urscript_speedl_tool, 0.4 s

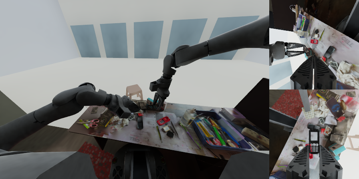R 163 438 440, -14 99 -3, -26 0 97, 45. L 20 407 374, 64 67 36, -58 74 -34, 0. Base. Camera 608, -1 54 84, 100 2 0

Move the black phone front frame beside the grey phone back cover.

speedl(in_tool([0.085, 0.000, 0.014, 0.06, 0.04, -0.40]), a=5) # right
rq_move(169) # right
speedl(in_tool([0.001, -0.042, -0.028, -0.01, 0.00, 0.00]), a=5) # left
rq_move(255) # left
set_base([0.000, 0.000, 0.000])
